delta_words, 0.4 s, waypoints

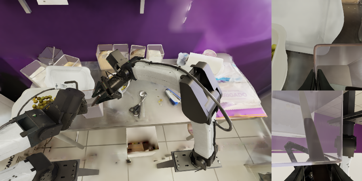R -150 479 267, -76 48 -45, 55 10 -83, 34. L -237 495 269, -14 63 76, 98 -1 18, 5. Camera 623, 3 84 55, 100 -4 0

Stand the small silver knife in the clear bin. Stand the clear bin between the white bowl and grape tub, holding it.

R left 1 up 10 away 1 tipaway 2 ccw 1 tipleft 1 close 1 L left 1 down 1 tipaway 0 open 24
